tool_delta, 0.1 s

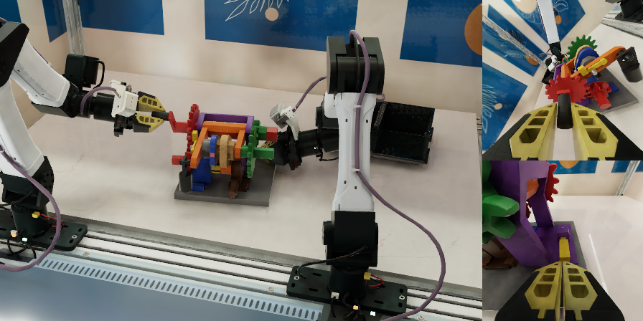R 47 718 1212, -94 31 16, 18 2 98, 0. L -171 603 1167, 98 19 2, -12 69 -71, 17. Camera 756, 0 52 85, 100 0 0

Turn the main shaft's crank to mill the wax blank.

R503499502501501499500 L496491501503498502483
